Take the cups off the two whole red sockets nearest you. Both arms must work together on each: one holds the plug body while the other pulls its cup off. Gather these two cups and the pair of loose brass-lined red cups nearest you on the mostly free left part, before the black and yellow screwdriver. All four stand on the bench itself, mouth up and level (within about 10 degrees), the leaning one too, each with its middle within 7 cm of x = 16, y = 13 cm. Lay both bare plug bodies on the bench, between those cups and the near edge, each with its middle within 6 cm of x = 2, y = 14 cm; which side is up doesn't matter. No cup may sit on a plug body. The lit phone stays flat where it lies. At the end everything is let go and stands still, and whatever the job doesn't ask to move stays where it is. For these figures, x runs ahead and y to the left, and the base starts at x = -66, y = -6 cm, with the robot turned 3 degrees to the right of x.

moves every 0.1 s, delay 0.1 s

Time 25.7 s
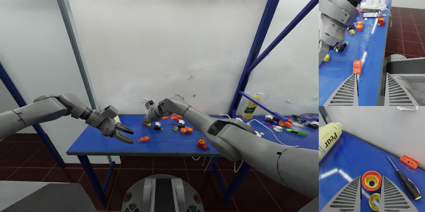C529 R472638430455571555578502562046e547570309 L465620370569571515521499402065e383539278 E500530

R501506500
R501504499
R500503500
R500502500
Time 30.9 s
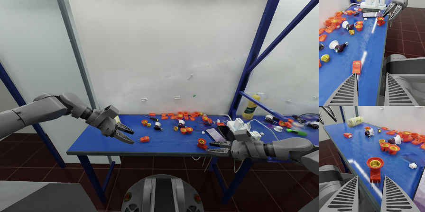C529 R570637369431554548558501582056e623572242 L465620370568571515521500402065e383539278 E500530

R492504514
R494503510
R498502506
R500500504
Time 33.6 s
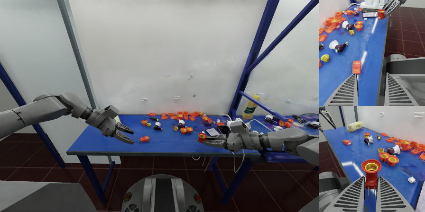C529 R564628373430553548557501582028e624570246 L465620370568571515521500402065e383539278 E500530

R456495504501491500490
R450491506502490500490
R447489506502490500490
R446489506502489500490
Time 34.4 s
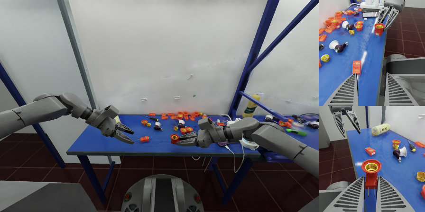C529 R523628371420553526532502595028e614580265 L465620370568571515521500402065e383539278 E500530

R446490507502490501490
R446491506502489500490
R446491506501489500490
R445490506501490501490
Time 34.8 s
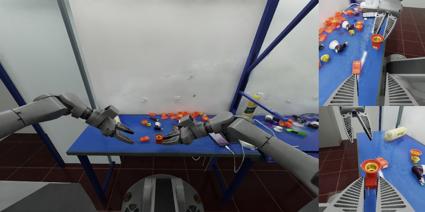C529 R501628371417553513517502599028e603584278 L465620370568571515521500402065e383539278 E500530

R444491505502490501490
R456505504502490501490
R467517504502490501490
R483521504501494500490
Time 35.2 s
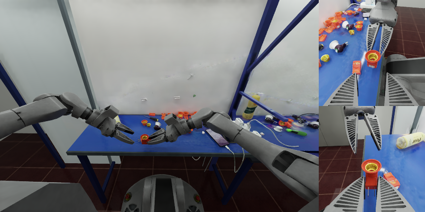C529 R482630372415553502503501600028e590584290 L465620370568571515521500402065e383539278 E500530

R493518504
R498515502
R499512500
R499508500
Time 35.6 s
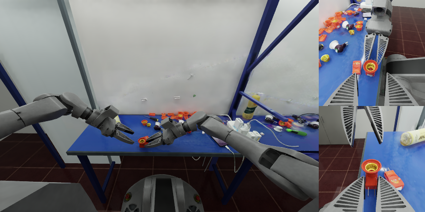C529 R479637373415553499499501600028e584585292 L465620370568571515521500402065e383539278 E500530

R500507499e504498501
R500505499e505497501
R502500504
R501500503
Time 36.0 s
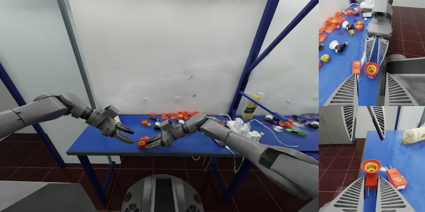C529 R479640372415553499499501600028e585585293 L465620370568571515521500402065e383539278 E500530

hold
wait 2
L508507502
L515514504
L522519506
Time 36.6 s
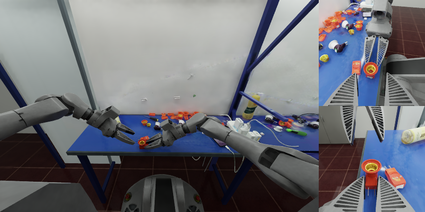C529 R479640372415553499499500600028e585584293 L467622370568571515521500402065e384540279 E500530

L524521508
L520518506
L515515505
L509512504
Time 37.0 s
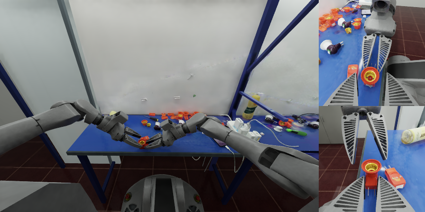C529 R479640372415553499499500600028e585584293 L476631372569571515521500402065e387547283 E500530

L506509503
L503505503
L501502502
L500500502
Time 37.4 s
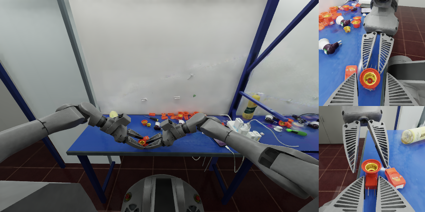C529 R479640372415553499499500600028e585584293 L477633372569571514521499402065e388549284 E500530

L499500502
L499500502
hold
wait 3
L500500500500500500460
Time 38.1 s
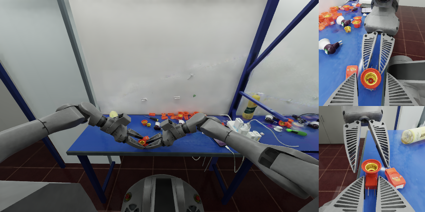C529 R479640372415553499499500600028e585584293 L477633373569571515521500402065e388549284 E500530

L500500500500500500460
L500500500500500500460
L500500500500500500460
L500500500500500500460
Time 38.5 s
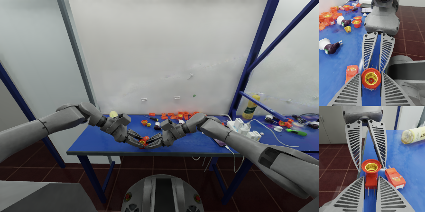C529 R479640372415553499499500600028e585584293 L477633373568571515521500402045e388549284 E500530

L500500500500500500460
L500497500
L500495500
L500490499
L500486499
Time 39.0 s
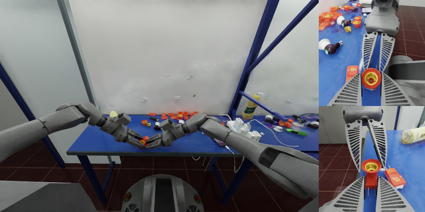C529 R479639373415553499499500600028e585584293 L477632373568572515522500402045e388549284 E500530

L500480500
L501476499
L501483499
L501494498
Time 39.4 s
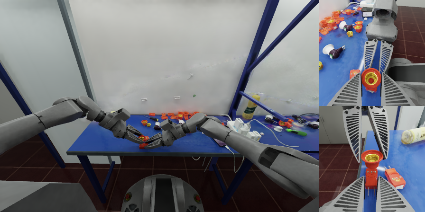C529 R479639373415553499499500600028e585584293 L477625374568572515522500402045e387546283 E500530

L501498497
L501498497
L501499498
L502499498
L501499498
L501499499
hold
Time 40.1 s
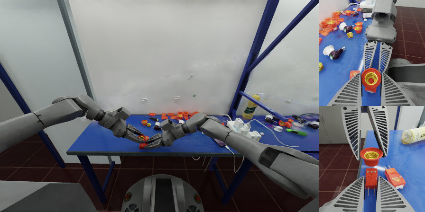C529 R479639373415553499499500600028e585584293 L477624373568571515522500402045e387546284 E500530

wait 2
R500500500500500500516 L505500510499497500490
R500500500500500500516 L509501520499493500490
R500500500500500500515 L515500536501489500490
L519501544501487500490
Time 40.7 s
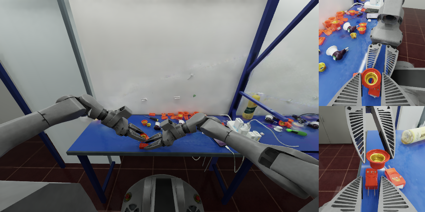C529 R479639373415553499499500600041e585584293 L480624378568571519528499404045e389548286 E500530

R510492500 L522500550501486500490
R520485500 L523499552501485500490
R532474500499504499500 L520510543501486500490
R541469499499506498500 L517521534500487500490
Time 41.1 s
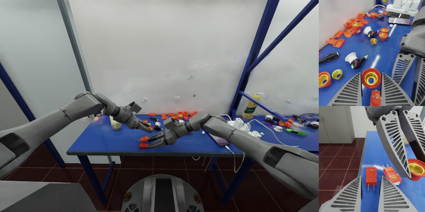C529 R484635373415553500500500600042e590583292 L488626397562571532547499412045e396554295 E500530

R548470502499508496505e545482487 L509526517500492500490
R551474506499509495505e542479488 L504525505500497500490
R554482518499510494506 L499520501
R553490526499510495504 L499514502
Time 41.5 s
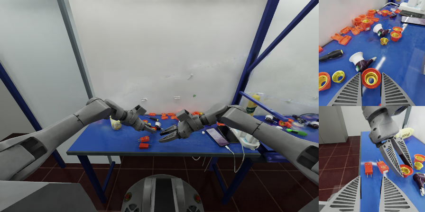C529 R503624375419558508511502599047e604577288 L492634403559571538555498416045e402560298 E500530

R550495531499510495506 L499510502
R550496534499510495505 L499508502
R549496535499510496506 L498504502
R550497536500510496500 L498502503
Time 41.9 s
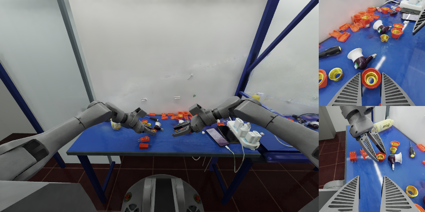C529 R524623387425564518525503597054e610572288 L492638403560571538555498416045e403561297 E500530

R550499535500510495505 L498501503
R550500535499510495500 L498501502
R545508530499509496505 L498501502
R539516524500508496500 L498501502
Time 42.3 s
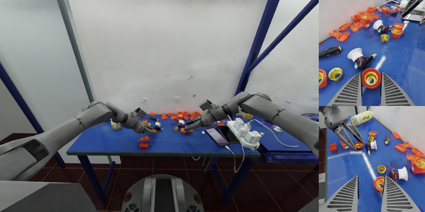C529 R545625400433569527539502592059e610568291 L492638403560571538555498416045e403561297 E500530

R527517515500505497500 L499501502501500501514
R518513511500504498500 L499501501500500501513
R507506506 L499501500500500500512
R501501503
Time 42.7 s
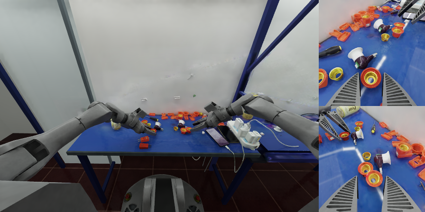C529 R556632406438572531546501589061e609568292 L491638403559571538555499417055e403561297 E500530

hold
hold
hold
hold
hold
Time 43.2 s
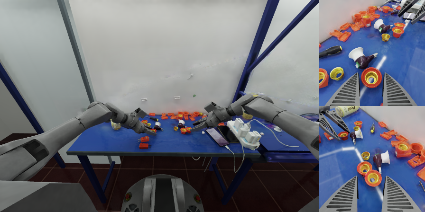C529 R556632406438572531546501589061e609568293 L491638404559571538555499417056e402561297 E500530

L498490498
L496480496
L497466493
L498457492
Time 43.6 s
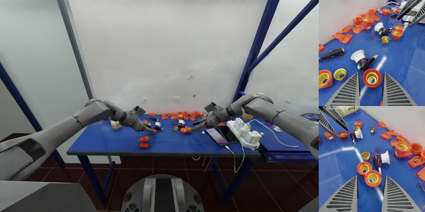C529 R556632406438572531546501589061e609568293 L490633403559571539555499417056e401560297 E500530

L519467496500502501500
L539480499499503501500
L553488503500503500500
L554492506501503501500
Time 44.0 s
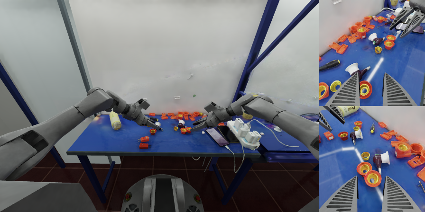C529 R556632406438572531546501589061e609568293 L499622401560572536553499415056e403557301 E500530

L555497505
L555496507501502500500
L556500505500503500505
L555503504500503500505
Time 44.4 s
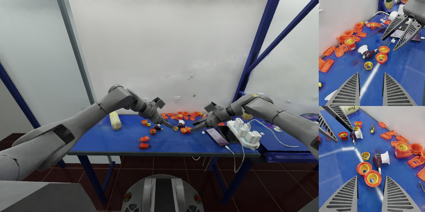C529 R556632406438572531546501589061e609568293 L521622403560572534550499414057e416559310 E500530

L547509504
L539516503501502500500
L528516501
L520511502500501500500
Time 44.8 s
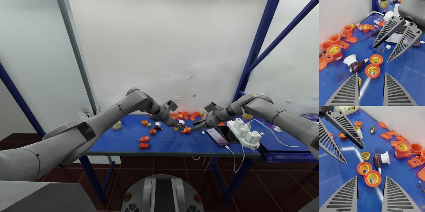C529 R556632406438572531546501589061e609568293 L537627403561572532548499412059e428560316 E500530

L511506502
L505500501
hold
hold
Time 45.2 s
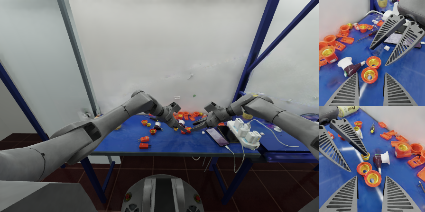C529 R556632406438572531546501589061e609568293 L541630403561572532547499412059e432560317 E500530

hold
L503504504
L506510506501501501500
L508513506
L509512505
L508511503
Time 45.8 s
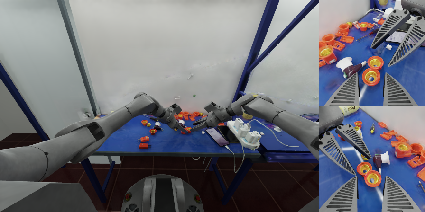C529 R556632406438572531546501589061e609568293 L543634406561573532547500412059e435560318 E500530

L507510502
L504505501
L502501500
hold
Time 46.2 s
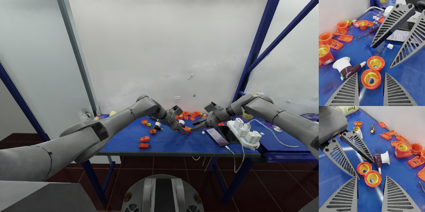C529 R556632406438572531546501589061e609568293 L545637407561573532547500412059e438560318 E500530

hold
hold
L501500499501501501460
L501500499501500501460
L501499500500500500460
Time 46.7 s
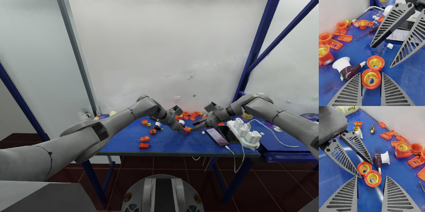C529 R556632406438572531546501589061e609568293 L545637407561573532546501411045e438560318 E500530

L499501500500500500460
L499500500500500500460
L495496499
L490494498
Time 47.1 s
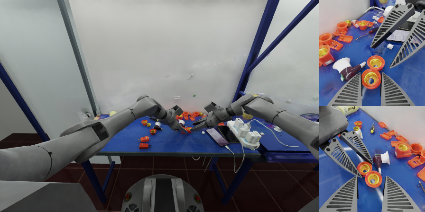C529 R556632406438572531546501589061e609568293 L545636407561573533546501411045e437560318 E500530

R498505502 L488485497
R495509505 L490477496
R492512506 L492473498
R491512506 L493474499
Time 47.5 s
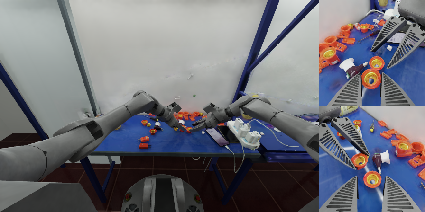C529 R555634407438572531546501589061e608569294 L541630406561573533546501411045e433559318 E500530

R492511504 L496484499
R494509503 L499494499
R497505502
R499501501
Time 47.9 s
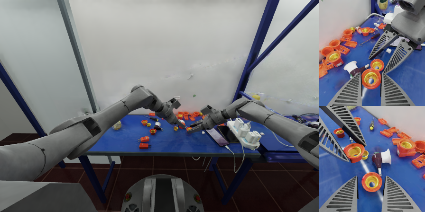C529 R552638409438572531546501589061e605570295 L540625406560573533546501411045e432557318 E500530

hold
hold
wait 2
R500500500500499500460
R500500500500499500460
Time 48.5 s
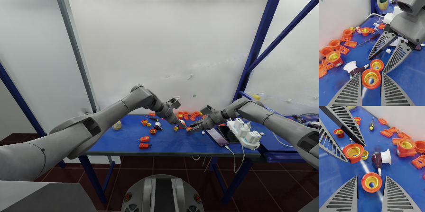C529 R552639409438572531546501589053e604570295 L540624406561573532546501411045e432557318 E500530

R499500499500500500460
R499500499500500500460
R500501499500500500460
R501495500
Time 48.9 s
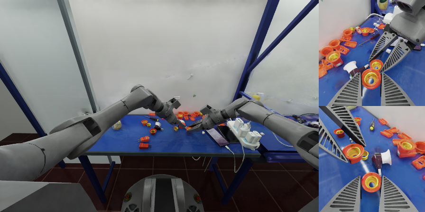C529 R552638409438572531545500589045e604570295 L540624406561573532546501411045e432557318 E500530

R500489500
R499480500
R499474500
R499472501
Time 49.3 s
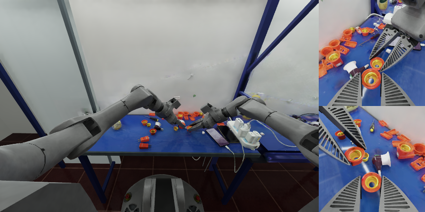C529 R552634409438572531546501589045e606569295 L540624406561573532546501411045e432557318 E500530

R499473501
R499482501
R499492501
R499496500
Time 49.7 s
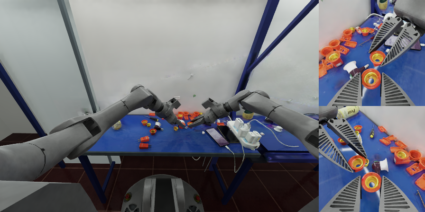C529 R552627409438572531546500589045e608566296 L540624406561573532546501411045e432557318 E500530

R499496500
R498496500
R498496500
R499498500
hold
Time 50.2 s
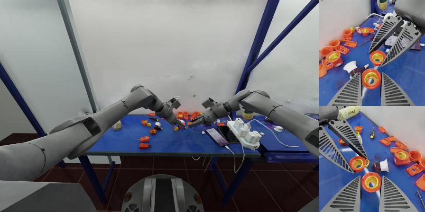C529 R552626409438572531546500589045e608566296 L540624406561573532546501411045e431557318 E500530

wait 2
R489499500 L488500502
R478500499 L476500504
R463500498 L460501508
R453502496 L450501508
